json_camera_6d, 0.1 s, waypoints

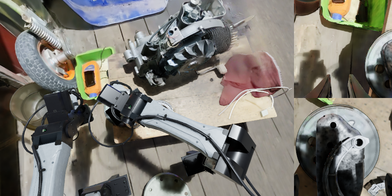R -87 30 646, -22 -2 98, 78 -61 16, 98. L -256 55 631, -13 -14 98, 93 -35 8, 21. Camera 750, 0 -27 -96
{"right": {"position": [-0.087, 0.030, 0.646], "rotation": [-0.588, -0.796, -0.146, 0.779, -0.606, 0.164], "gripper": 0.098}, "left": {"position": [-0.256, 0.055, 0.631], "rotation": [-0.331, -0.927, -0.175, 0.934, -0.348, 0.077], "gripper": 0.021}}

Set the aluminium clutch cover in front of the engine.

{"right": {"position": [-0.091, 0.037, 0.653], "rotation": [-0.602, -0.788, -0.128, 0.769, -0.615, 0.172], "gripper": 0.098}, "left": {"position": [-0.255, 0.064, 0.628], "rotation": [-0.323, -0.931, -0.169, 0.937, -0.340, 0.081], "gripper": 0.020}}
